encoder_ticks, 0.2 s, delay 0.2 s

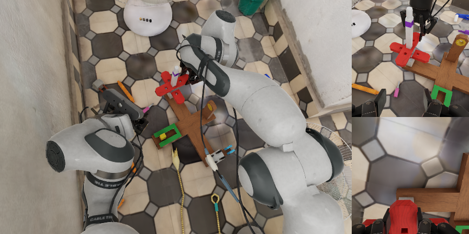R joints 9 46 -6 -74 23 115 66, 722 -88 131, -8 26 -96, -95 -30 0, 41. L joints 13 -6 -13 -139 -67 145 102, 563 133 271, 45 -51 -73, -75 -66 0, 60. Camera 308 115 1003, 27 -14 -95, -21 -97 8
2149,2576,1975,1207,2305,3354,2798,41,2191,1974,1901,461,1281,3698,3205,60

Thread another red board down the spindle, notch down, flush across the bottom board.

2148,2584,1977,1208,2307,3362,2795,1,2191,1974,1901,461,1281,3698,3205,60
